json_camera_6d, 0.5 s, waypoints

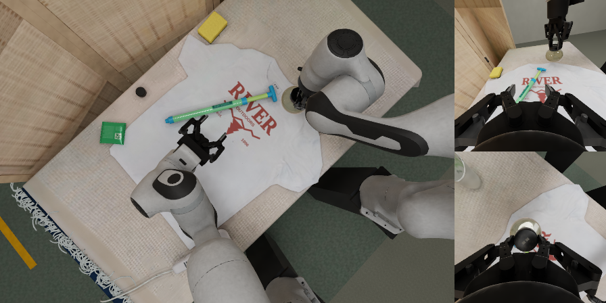R 230 -179 892, -2 12 99, -28 95 -12, 53. L -41 -74 868, 53 -64 55, 72 69 11, 68. Camera 1037, 1 -6 -100
{"right": {"position": [0.230, -0.179, 0.892], "rotation": [0.960, 0.280, -0.015, -0.280, 0.952, -0.120], "gripper": 0.053}, "left": {"position": [-0.041, -0.074, 0.868], "rotation": [0.453, -0.337, -0.825, 0.719, 0.686, 0.114], "gripper": 0.068}}

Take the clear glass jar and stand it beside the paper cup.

{"right": {"position": [0.364, -0.216, 0.919], "rotation": [0.993, 0.121, 0.002, -0.121, 0.989, -0.088], "gripper": 0.035}, "left": {"position": [-0.159, -0.131, 0.891], "rotation": [0.803, -0.344, -0.487, 0.423, 0.905, 0.057], "gripper": 0.068}}
